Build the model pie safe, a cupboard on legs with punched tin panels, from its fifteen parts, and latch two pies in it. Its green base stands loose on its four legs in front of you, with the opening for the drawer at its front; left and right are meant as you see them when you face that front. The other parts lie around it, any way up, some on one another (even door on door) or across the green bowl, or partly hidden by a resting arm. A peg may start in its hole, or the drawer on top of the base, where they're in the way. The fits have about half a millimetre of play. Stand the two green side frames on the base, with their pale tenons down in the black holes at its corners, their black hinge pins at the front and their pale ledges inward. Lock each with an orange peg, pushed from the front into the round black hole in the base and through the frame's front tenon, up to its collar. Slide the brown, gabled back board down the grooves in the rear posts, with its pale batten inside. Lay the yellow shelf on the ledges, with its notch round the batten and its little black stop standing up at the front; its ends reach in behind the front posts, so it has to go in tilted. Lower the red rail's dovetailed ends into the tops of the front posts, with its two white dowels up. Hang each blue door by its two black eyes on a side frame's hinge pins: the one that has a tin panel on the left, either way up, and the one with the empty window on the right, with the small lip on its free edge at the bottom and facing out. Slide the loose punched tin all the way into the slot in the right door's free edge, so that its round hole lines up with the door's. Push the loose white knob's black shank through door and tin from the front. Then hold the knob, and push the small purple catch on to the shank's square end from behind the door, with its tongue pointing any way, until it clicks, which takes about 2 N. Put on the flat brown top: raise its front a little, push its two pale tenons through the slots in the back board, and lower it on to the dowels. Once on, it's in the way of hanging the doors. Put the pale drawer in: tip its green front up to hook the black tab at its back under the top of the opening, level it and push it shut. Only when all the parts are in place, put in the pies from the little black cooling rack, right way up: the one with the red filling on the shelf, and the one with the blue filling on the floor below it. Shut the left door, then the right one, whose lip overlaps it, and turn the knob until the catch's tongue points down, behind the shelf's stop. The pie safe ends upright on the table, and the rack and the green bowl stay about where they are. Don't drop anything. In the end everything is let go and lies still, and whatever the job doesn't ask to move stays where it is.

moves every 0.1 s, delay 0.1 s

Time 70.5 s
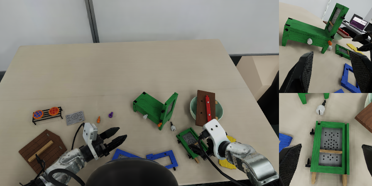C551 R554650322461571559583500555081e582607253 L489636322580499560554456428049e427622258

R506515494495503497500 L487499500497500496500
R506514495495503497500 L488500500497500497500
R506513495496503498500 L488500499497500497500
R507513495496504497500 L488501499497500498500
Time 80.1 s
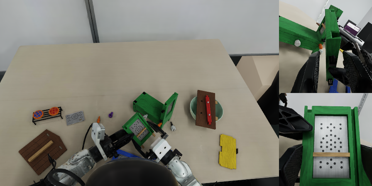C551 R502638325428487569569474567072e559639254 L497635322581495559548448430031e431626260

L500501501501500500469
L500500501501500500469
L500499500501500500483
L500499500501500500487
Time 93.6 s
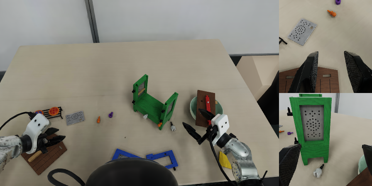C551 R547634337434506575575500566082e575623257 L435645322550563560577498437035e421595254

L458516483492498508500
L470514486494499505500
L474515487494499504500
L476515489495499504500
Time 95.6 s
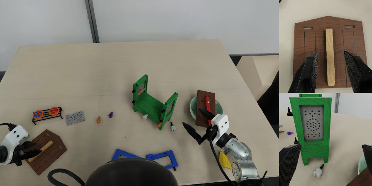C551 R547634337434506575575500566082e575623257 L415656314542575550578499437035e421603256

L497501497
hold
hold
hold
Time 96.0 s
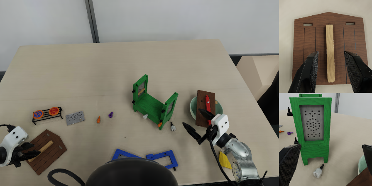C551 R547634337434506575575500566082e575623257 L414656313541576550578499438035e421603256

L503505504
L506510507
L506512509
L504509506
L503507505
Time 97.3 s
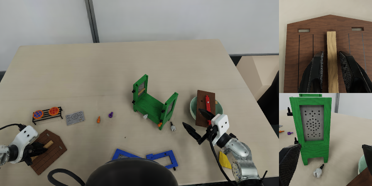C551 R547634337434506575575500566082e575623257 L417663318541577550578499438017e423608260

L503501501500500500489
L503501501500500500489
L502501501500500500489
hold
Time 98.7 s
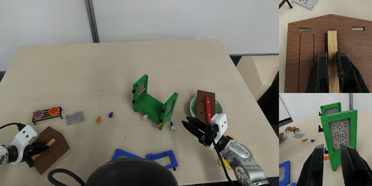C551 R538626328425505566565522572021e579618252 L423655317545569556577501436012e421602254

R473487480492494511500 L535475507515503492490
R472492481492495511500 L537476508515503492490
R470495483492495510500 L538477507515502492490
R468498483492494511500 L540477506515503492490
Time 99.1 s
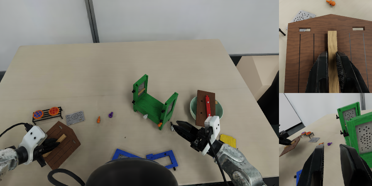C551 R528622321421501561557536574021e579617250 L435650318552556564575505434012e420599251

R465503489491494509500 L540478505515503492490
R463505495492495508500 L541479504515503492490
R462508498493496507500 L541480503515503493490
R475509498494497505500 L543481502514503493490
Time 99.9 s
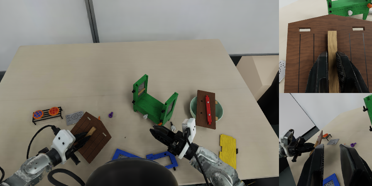C551 R511623318416496554545551573021e575624254 L463640321562525574574513434012e421604251

R500502499 L542483501514504494490e505529503
L542484500514504494490e508533504
L538483501514503494490
L534484501514503496490
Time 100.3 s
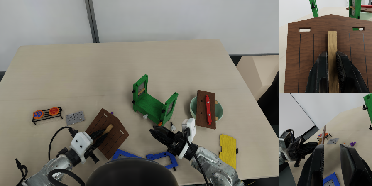C551 R511623318416497554545552573021e575624254 L478636322566509575573517433012e423614253

L526487499511502497490
L522491498508502497490
L519491498507502497490
L519490498507503497490
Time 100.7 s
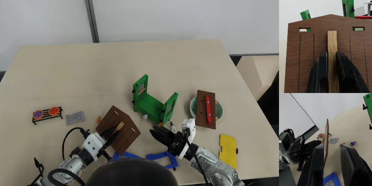C551 R511623318416497554545552573021e575624254 L487633323567498574573522435012e426621256

L514492499506502498490
L512493499505502498490
L511493499505501498490
L511492498505501497490
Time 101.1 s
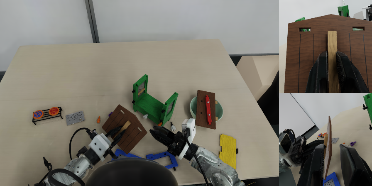C551 R511623318416497554545552573021e575624254 L491632323568493573572524435012e428624258

L511492498505502497490
L510492498505502498490
L508492498504502498490
L505493498503501498490
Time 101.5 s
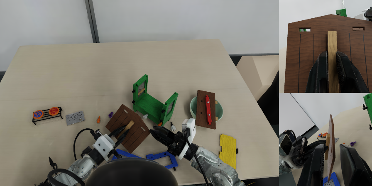C551 R511623318416497554545552573021e575624254 L494631323568490572572525435012e430626259

L503493498
L503493498
L503493498
L503493498
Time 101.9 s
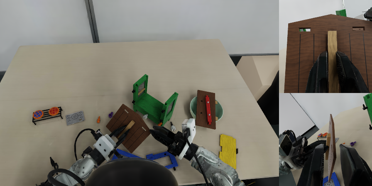C551 R511623318416497554545552573021e575624254 L494631323568490573572525436012e430627259

L503493498
L502495498
L501497499
hold
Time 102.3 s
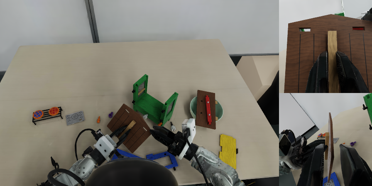C551 R511623318416497554545552573021e575624254 L495630323569488572572525435012e431627259

hold
hold
R494501505
R489501508501501500500
R487503509
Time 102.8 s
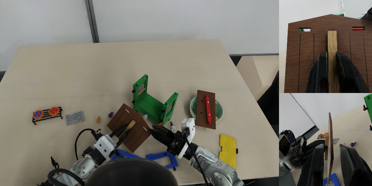C551 R510623319416496554545551573021e575624255 L495630323569487572572525435012e431627259

R492505506
R493503505
R493502505
R492501505
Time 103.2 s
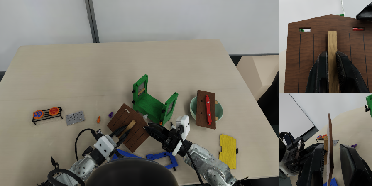C551 R507623321417496555546551573021e572626258 L495630323569487572572525435012e431627259

R492501505
R492501505
R492501505
R495501503
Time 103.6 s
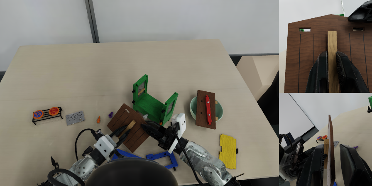C551 R505623322417496555546551573021e571627260 L495630323569487572572525435012e431627259

R497501502
R498501501500500500479
R499501501500500500479
R499500500500500501493
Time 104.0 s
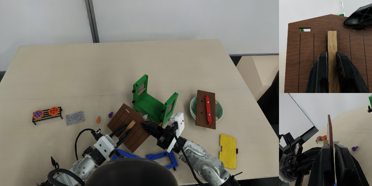C551 R504624323417497555546551573006e570627261 L495630323569487572572525435012e431627259

hold
hold
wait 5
L500500500500501500523
L500500500500501500523
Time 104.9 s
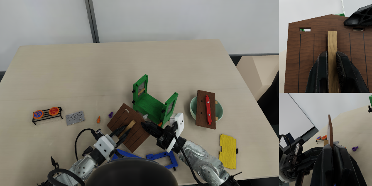C551 R504624323417496555546552573004e570628261 L495630323568487572572525436014e431627259

L500501501499500501517
L499502502
L499501501
hold
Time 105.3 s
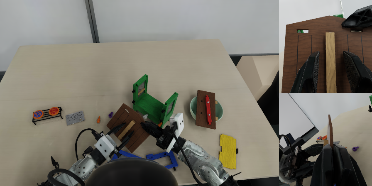C551 R504624323417496555545552572004e570628261 L495630322569488571571526435032e431627259

hold
R502494501504504494497 L495499496
R504488502508509489497 L492498492
R506479503511511486497 L485497489497499497507
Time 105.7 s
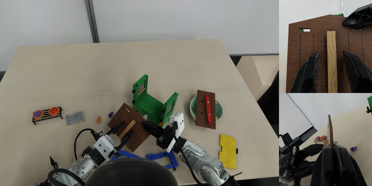C551 R504623323418498558550548572004e571627261 L494630322569488571571526435032e430626258

R508474503511512486497 L481496488494499493507
R511470504511512485497 L479499502490500490509
R511468504511513486497 L481502517488501488507
R513466504510513486497 L484505525489500490509
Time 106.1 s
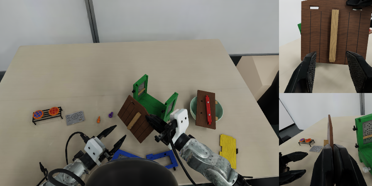C551 R508614325428503569568527569004e574621262 L488629320568489573573515434042e427623255

R514466504509513486497 L487506525491499492507
R517466505508513486497 L490506521494499495500
R518466505508513487497 L491507519495499497500
R520466507507514487497 L493507516497499499500
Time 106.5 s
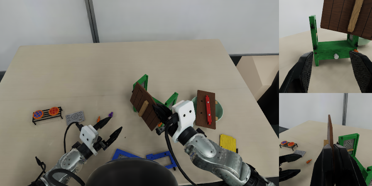C551 R512602326440505580580505560004e577612266 L484631328567490574574502433049e428624258

R521466507507515487497 L494505516
R516478506504511492497 L496504511
R518479506503510492497 L496504510
R521473508504511491497 L496503511
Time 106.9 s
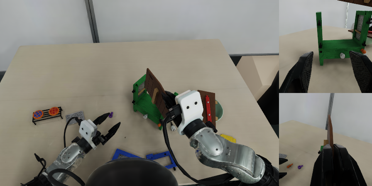C551 R517591328452505588587488548004e578602269 L482633333566491574575500434049e430625260

R520472508504511492497e499480504 L497502511
R521475508502510493497e498483504 L497502506
R523473509502510492497 L498501502
R526469510503511491497
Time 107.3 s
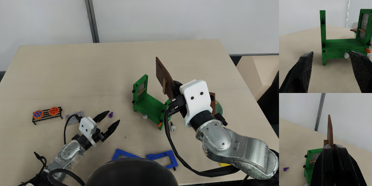C551 R523581329462504592589475538004e578594270 L481634335566491575575500434049e431626262

R527471512501509492497
R528473513498507493497
R530471514498507494497
R524482512498506497497
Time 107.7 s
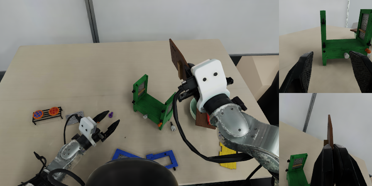C551 R529568332468504595588464531004e576587270 L481633336566491575575500434049e431626262

R521492517493499500497
R518493521489492502497
R515496523488489504497
R510508523487489505497
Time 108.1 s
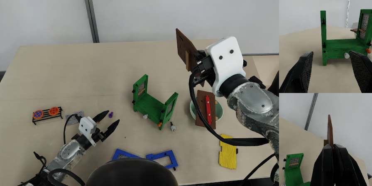C551 R533564336462512592585466540004e574583272 L481633336566491575575500434049e431626262

R502520523487487505497
R496519521488486506497
R494522522489486507497
R493526523489486507497
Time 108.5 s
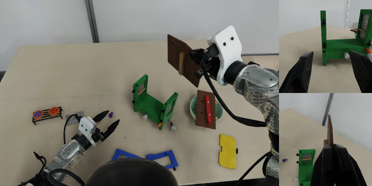C551 R532571343444524580577479560004e572584276 L481633336566491575575500434049e431626262

R491527524491486508497
R492526523493489507497
R494522520494491506497
R496517516497495504497
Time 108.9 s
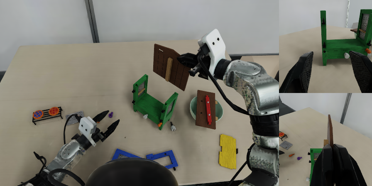C551 R527581351429527565566495575004e568587282 L481633336566491575575500434049e431626262

R498513514
R498508511
R498507509501500501497
R498505508
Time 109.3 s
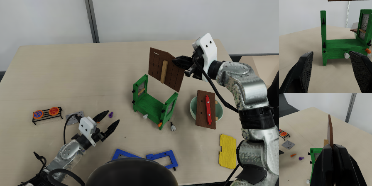C551 R525587355426527562564498577004e565589285 L481633336566491575575500434049e431626262

R498503507
R499502506500500500497
R499503506
R499503506
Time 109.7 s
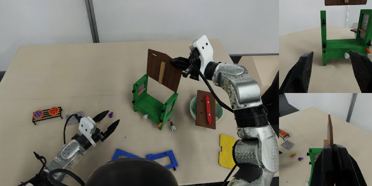C551 R524590357425527561563499578004e564590287 L481633336566491575575500434049e431626262

R498499504
R500497503
R501497502
R501497501
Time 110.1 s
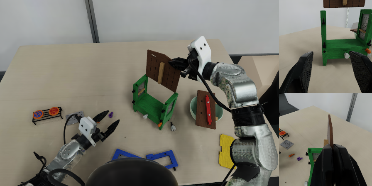C551 R524591358425527561563499578004e563591287 L481633336566491575575500434049e431626262

R499496501
R499496501
R499496500
R500497500
R500498500
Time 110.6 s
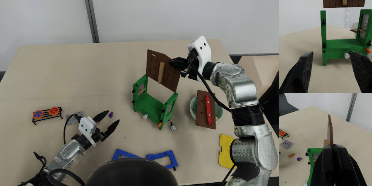C551 R524591358425527561563499578004e563591287 L481633336566491575575500434049e431626262

R500498500
hold
hold
hold
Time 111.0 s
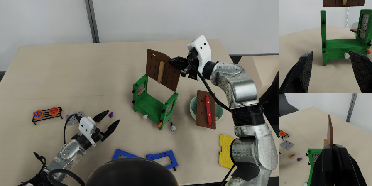C551 R524590358425527561563499578004e563591287 L481633336566491575575500434049e431626262

hold
R501503500
R501506501
R501506501
R500504500
R500503500
R500504499
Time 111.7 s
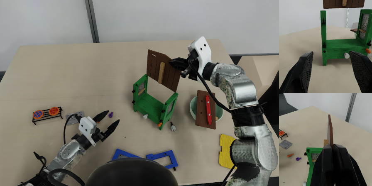C551 R524592358426527561563498577004e563591287 L481633336566491575575500434049e431626262

R500503500
R500503499
R499503500
R499503500
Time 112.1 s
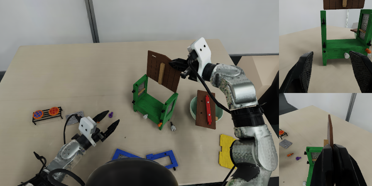C551 R524592358426527561563498577004e563592287 L481633336566491575575500434049e431626262

R499502500
R499503499
R499504499
R499505499
